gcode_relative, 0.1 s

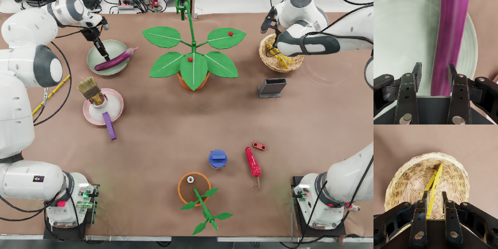R 690 -419 133, 29 -17 -94, 82 -47 34, 24. L 661 448 55, -32 -30 -90, -80 -42 43, 37. Camera -84 17 1053, 35 1 -94, 0 -100 -1

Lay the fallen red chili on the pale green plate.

T1 G91 G1 X0.0 Y0.0 Z0.0 A0.0 B0.0 C0.0 S23.4
T2 G91 G1 X0.0 Y0.0 Z0.0 A0.0 B0.0 C0.0 S37.1
